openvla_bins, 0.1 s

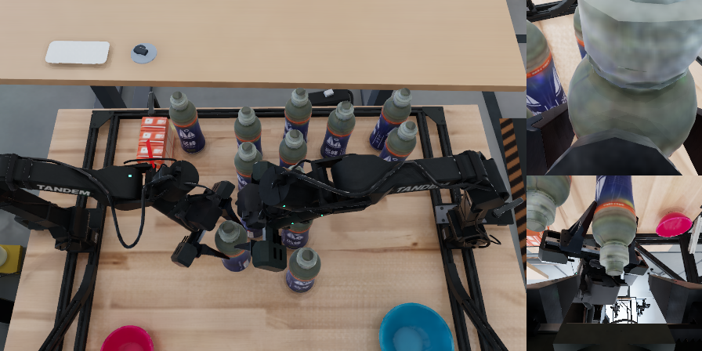R -40 89 755, -72 30 62, 1 90 -43, 79. L -64 135 852, 76 56 31, -45 81 -38, 64. Camera 1018, -1 -42 -91

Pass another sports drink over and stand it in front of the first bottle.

128 128 127 128 128 128 254 128 128 128 128 128 128 75
